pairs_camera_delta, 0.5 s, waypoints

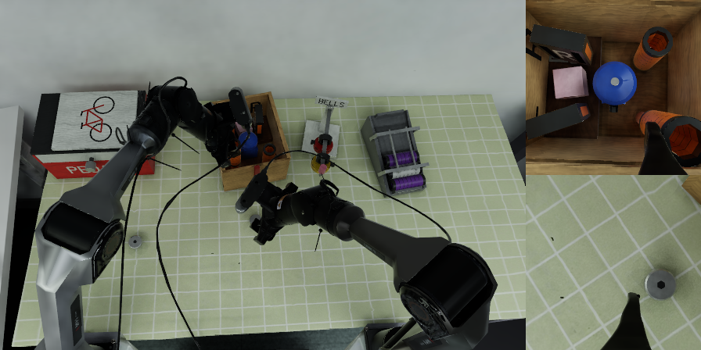R -1 90 876, -40 19 90, 51 -77 38, 57. L -65 -63 863, 39 27 88, 27 88 -39, 29. Camera 909, 4 -42 -91

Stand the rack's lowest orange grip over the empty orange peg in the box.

R: position x=+1 y=+2 z=+3 rotation rx=-0.2 ry=+0.3 rz=+0.1 grip=-1 | L: position x=+0 y=+4 z=+11 rotation rx=+0.1 ry=-0.1 rz=-0.2 grip=-11
